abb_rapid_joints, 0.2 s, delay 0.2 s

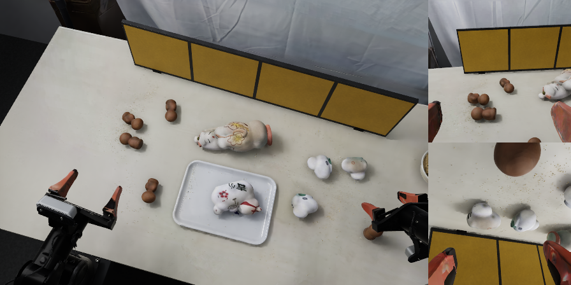R joints -38 97 -52 55 53 73, 339 -383 126, 55 39 -74, -55 83 2, 84. L joints -7 1 1 1 12 1, 184 282 201, 99 -8 -13, -9 -99 -5, 100. Camera -8 -48 985, 42 11 -90, 26 -97 0
T_ROB_R: MoveAbsJ [-38.2,97.4,-52.4,55.0,52.7,73.1], vmax, fine, tool0;
T_ROB_R: g_MoveTo 84.2;
T_ROB_L: MoveAbsJ [-7.5,0.6,1.1,0.8,11.9,1.0], vmax, fine, tool0;
T_ROB_L: g_MoveTo 99.8;

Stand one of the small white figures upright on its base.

T_ROB_R: MoveAbsJ [-19.9,103.6,-53.0,70.8,27.2,80.5], vmax, fine, tool0;
T_ROB_R: g_MoveTo 92.8;
